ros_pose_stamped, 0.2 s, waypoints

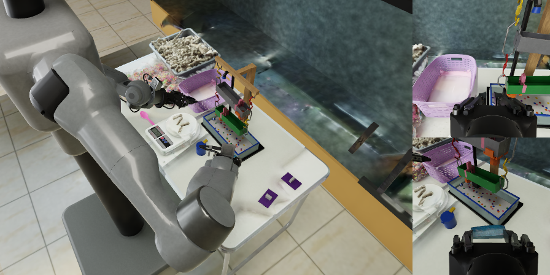R 413 -212 145, 48 50 -72, 70 -71 -3, 60. L 461 103 174, 86 -2 -51, 1 -100 6, 17. Camera -15 -706 1059, 35 53 -77, 83 -55 0
right_pose: {position: {x: 0.4132, y: -0.2122, z: 0.1453}, orientation: {x: -0.860, y: -0.345, z: -0.344, w: 0.154}}
right_gripper: {position: 0.0601}
left_pose: {position: {x: 0.4610, y: 0.1030, z: 0.1738}, orientation: {x: 0.870, y: 0.020, z: 0.492, w: 0.026}}
left_gripper: {position: 0.0173}

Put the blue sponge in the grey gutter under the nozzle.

right_pose: {position: {x: 0.4193, y: -0.1682, z: 0.1913}, orientation: {x: -0.879, y: -0.284, z: -0.358, w: 0.139}}
right_gripper: {position: 0.0565}
left_pose: {position: {x: 0.4583, y: 0.1111, z: 0.1745}, orientation: {x: 0.869, y: 0.021, z: 0.493, w: 0.028}}
left_gripper: {position: 0.0177}
